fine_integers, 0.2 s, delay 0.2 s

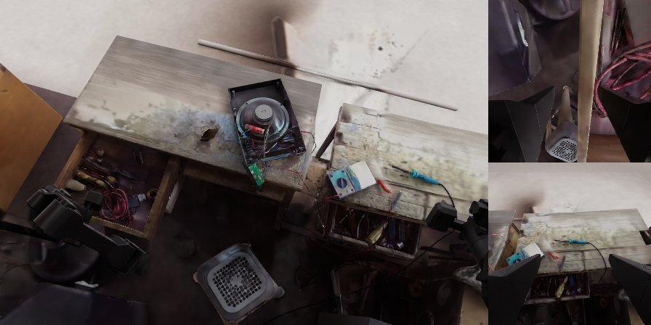R 354 -403 300, 79 0 -62, -1 -100 -1, 86. L 77 629 -65, 0 -3 -100, 100 1 0, 55. Camera -11 41 1062, 39 12 -91, 31 -95 0
35385,-40335,30001,-28188,284,-13743,8600,7710,62927,-6499,21981,22159,-250,5474

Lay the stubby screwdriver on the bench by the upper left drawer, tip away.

35385,-40323,30011,-28186,262,-13746,8600,16237,63411,-3794,22255,21515,648,2902
